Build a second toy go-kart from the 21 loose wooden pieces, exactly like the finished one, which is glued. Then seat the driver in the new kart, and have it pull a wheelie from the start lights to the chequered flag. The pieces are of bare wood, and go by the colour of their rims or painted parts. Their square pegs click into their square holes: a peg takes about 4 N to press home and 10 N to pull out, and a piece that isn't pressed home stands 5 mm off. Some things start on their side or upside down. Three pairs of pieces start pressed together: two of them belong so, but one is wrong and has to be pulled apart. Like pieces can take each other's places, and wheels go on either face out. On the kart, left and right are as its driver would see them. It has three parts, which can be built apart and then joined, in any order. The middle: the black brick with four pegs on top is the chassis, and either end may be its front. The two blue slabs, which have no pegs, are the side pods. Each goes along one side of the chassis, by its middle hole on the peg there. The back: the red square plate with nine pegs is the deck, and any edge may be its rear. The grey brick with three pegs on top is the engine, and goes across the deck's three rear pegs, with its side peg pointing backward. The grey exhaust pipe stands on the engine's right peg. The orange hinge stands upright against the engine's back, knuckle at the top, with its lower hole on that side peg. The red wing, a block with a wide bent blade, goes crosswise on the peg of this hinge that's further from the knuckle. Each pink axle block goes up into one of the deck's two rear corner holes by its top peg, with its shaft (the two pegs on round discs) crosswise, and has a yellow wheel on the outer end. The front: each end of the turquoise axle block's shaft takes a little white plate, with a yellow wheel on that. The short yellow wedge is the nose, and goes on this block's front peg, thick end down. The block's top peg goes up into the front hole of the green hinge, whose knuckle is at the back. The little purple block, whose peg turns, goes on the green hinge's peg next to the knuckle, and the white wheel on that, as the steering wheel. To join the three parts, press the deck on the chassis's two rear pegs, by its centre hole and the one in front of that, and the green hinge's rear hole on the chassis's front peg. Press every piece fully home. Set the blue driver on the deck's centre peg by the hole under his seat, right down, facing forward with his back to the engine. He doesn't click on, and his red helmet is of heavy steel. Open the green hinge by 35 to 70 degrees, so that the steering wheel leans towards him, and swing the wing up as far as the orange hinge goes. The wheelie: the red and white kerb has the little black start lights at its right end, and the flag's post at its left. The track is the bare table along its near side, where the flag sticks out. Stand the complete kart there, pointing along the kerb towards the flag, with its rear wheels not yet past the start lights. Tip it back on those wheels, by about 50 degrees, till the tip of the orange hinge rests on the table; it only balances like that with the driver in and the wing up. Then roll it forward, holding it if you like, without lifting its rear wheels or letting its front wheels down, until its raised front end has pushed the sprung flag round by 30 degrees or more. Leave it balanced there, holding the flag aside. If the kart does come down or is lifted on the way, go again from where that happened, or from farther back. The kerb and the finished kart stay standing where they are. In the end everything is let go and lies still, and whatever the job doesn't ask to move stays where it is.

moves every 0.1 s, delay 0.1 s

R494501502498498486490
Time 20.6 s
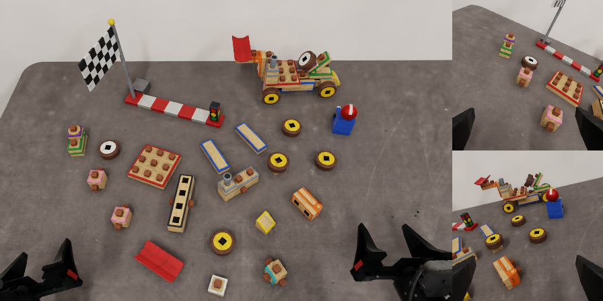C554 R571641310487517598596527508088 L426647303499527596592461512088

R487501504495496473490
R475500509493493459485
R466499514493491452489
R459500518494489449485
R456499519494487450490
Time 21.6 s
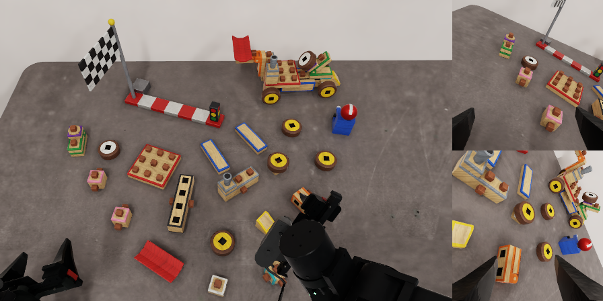C554 R535644321494551586547426547050 L426647303499527596592461512088

R449510517488474458500
R449512516487471458500
R448514516485469459500
R448516516484467460500
R449518515483465461500
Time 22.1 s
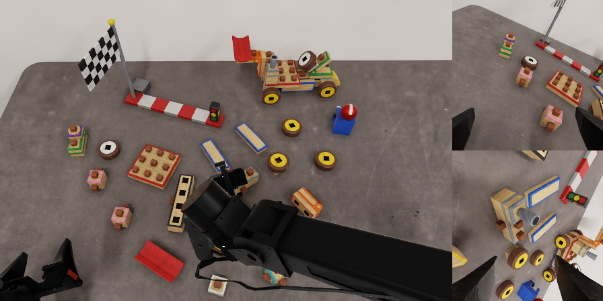C554 R505648332500569573463432564049 L426647303499527596592461512088

R452521514482463462500
R455524512481461462500
R464530510481459464500
R472535508480458465500
R487533505485471476500
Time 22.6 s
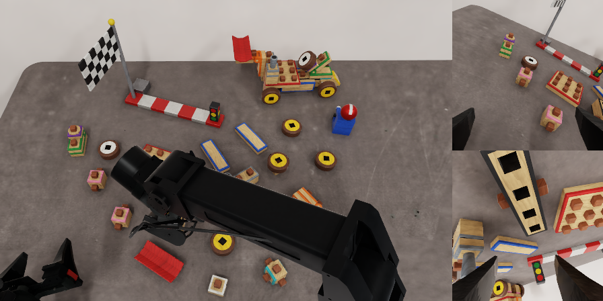C554 R481655340504582556407482532049 L426647303499527596592461512088

R501531500490485486500
R503519498495495494500
R501511498497498497500
R500508498
R500509497
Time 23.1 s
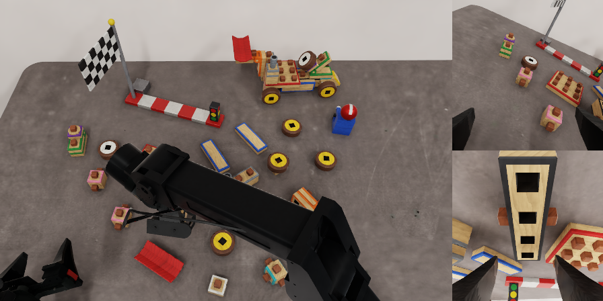C554 R480662342507586550401500515049 L426647303499527596592461512088

R501510496498500498500
R502510496497500498500
R501507497
R500504498
hold
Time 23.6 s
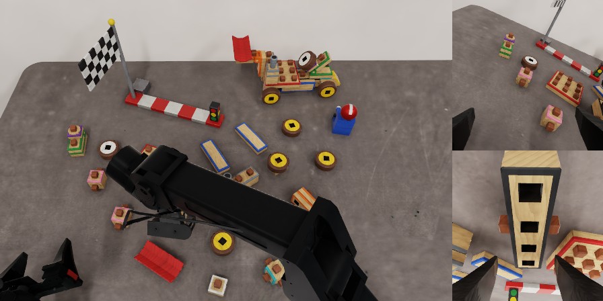C554 R480664341508587548401502514049 L426647303499527596592461512088

hold
hold
R500506504501499501500
R500511508502499503500
R500508508502499503500
R500503509
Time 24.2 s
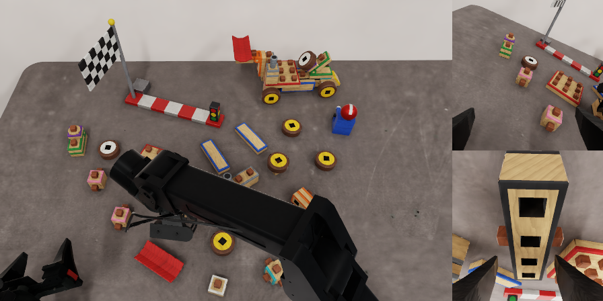C554 R480668342508587548401501514049 L426647303499527596592461512088

R499503508
R500505507
R501507506
R501507504
R501506504
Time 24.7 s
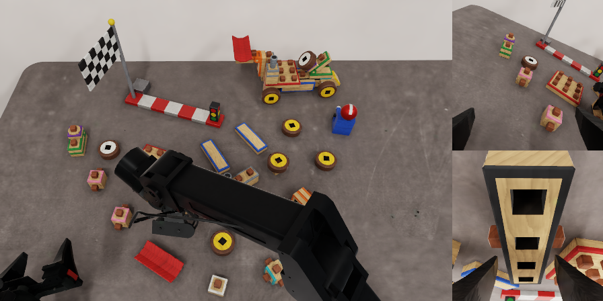C554 R480670345506587550401499513049 L426647303499527596592461512088

R501507505
R502507505
R502505504
R501502502
R501502501500500500490
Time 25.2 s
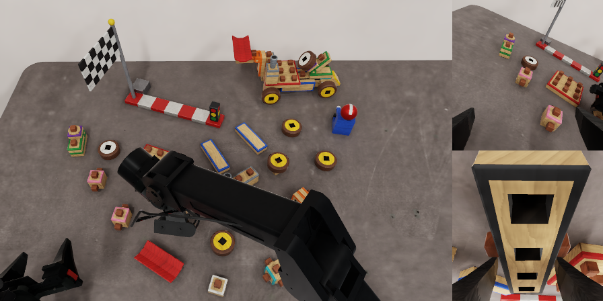C554 R480672346506587550401499513049 L426647303499527596592461512088

R501501501500500500490
R501501501500500500494
hold
hold
hold
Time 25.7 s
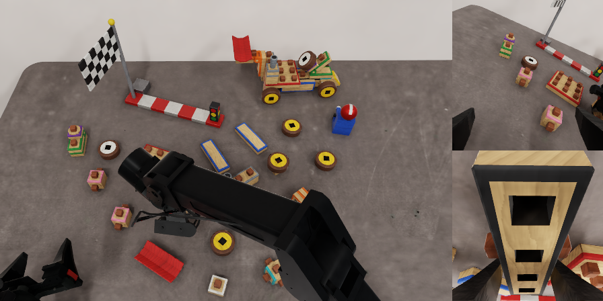C554 R480672346505587550401499513039 L426647303499527596592461512088

R500500501500500500479
R500500500500500500479
R500500500500500500488
R500500500500500500488
R500500500500500500488
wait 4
R500491500 L505498500500506495493
R500483500 L510496501499512491493
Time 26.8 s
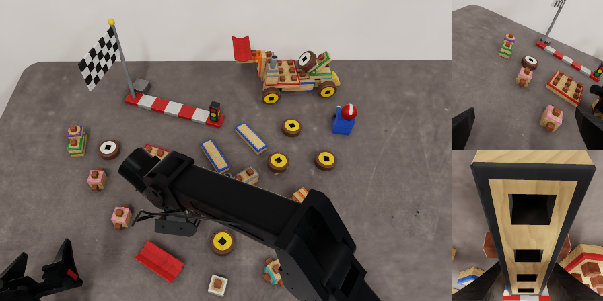C554 R480672346505587549401499513031 L425647303500527596591461511087

R500468497500505511490 L521492501498518486489
R502457494499509522490 L527486501499521485492
R503453486496516540490 L532482502499522483488
R504457478494520552490 L534482502498523483492
R504465472487521557490 L536480502497523483500
